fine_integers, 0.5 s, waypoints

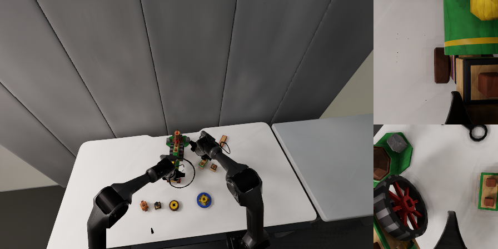R 451 -146 142, 38 2 -93, -65 -71 -28, 44. L 342 16 106, 26 -3 -97, -18 -98 -2, 31. Camera -75 -47 1007, 65 -4 -76, -9 -100 -3
45067,-14588,14164,-27133,11160,-5176,4445,34225,1615,10629,30983,-2875,4058,3085

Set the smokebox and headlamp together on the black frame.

45064,-14588,14168,-27148,11148,-5162,4552,34414,1507,10501,30883,-2762,3972,0
